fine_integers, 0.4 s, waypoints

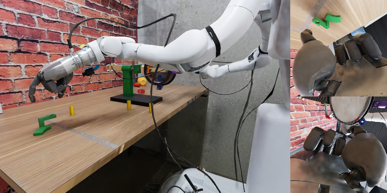R 369 -117 253, 41 86 -31, -57 -3 -82, 10, tips -59 -153 225, -58 -171 225, -30 -140 134, -6 -137 139, 10 -146 127. L 610 524 109, 25 1 -97, 4 100 2, 75, tips -71 128 219, -71 219 219, -28 153 120, -7 157 116, 12 161 110. Camera 28 820 242, 52 -83 -22, -85 -53 0
36869,-11650,25345,-16684,8806,546,1022,-5914,-15266,22520,-5786,-17081,22452,-2961,-13970,13444,-600,-13695,13944,959,-14646,12709,61040,52368,10854,646,28834,185,7542,-7103,12811,21929,-7090,21877,21880,-2800,15324,11977,-750,15709,11624,1190,16124,11003

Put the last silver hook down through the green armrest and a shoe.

36870,-11649,25352,-16675,8794,551,0,-5926,-15246,22528,-5777,-17061,22444,-2965,-13983,13424,-600,-13695,13944,959,-14646,12709,62559,52385,4546,271,28805,-5,7770,-7093,12838,21932,-7073,21838,21888,-2805,15331,11965,-746,15703,11634,1190,16124,11003
